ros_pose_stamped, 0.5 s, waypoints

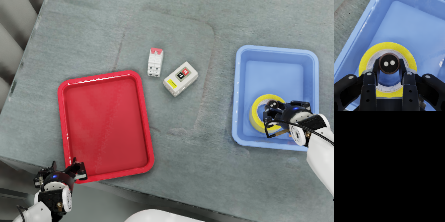R 502 -213 92, 45 31 -84, 56 -83 0, 33. L 208 330 55, 54 24 -80, -40 92 0, 56. Camera 118 9 1237, 25 6 -97, 24 -97 0
right_pose: {position: {x: 0.5019, y: -0.2126, z: 0.0920}, orientation: {x: -0.916, y: -0.283, z: -0.272, w: 0.085}}
right_gripper: {position: 0.0327}
left_pose: {position: {x: 0.2080, y: 0.3305, z: 0.0555}, orientation: {x: -0.192, y: 0.930, z: 0.063, w: 0.306}}
left_gripper: {position: 0.0559}

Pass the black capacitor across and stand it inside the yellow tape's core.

right_pose: {position: {x: 0.4999, y: -0.2115, z: 0.0470}, orientation: {x: -0.917, y: -0.285, z: -0.268, w: 0.084}}
right_gripper: {position: 0.0000}
left_pose: {position: {x: 0.2071, y: 0.3295, z: 0.0239}, orientation: {x: -0.194, y: 0.930, z: 0.062, w: 0.305}}
left_gripper: {position: 0.0561}
